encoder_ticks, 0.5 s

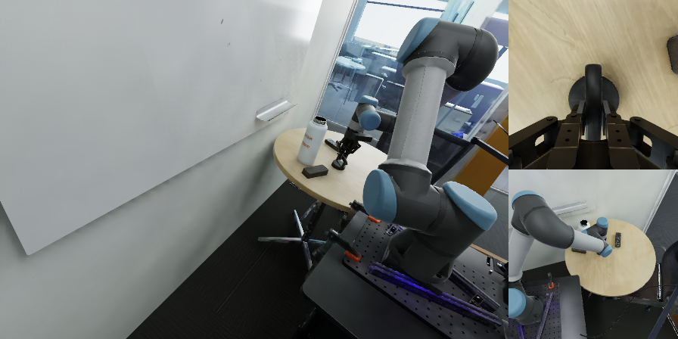R joints -245 -49 99 -140 -90 157, 511 392 65, 0 0 -100, -75 66 0, 16. Camera -681 169 625, 71 42 -56, 61 -77 20
-734,1495,3174,451,1024,3831,16

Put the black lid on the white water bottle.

-709,1484,3059,612,1035,3942,0
